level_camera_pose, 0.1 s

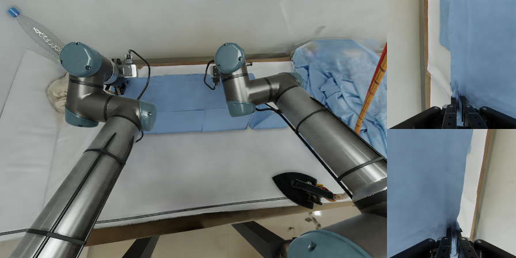R 228 604 426, 39 82 41, -7 -42 90, 9. L -252 602 386, -4 91 41, 7 42 -91, 9. Camera 782, 5 96 29, 100 -5 0
R557651356539582541493458590009 L437650346496591541507542409009

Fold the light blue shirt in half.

R557656361539582541493458591000 L437655350496591541507541409000
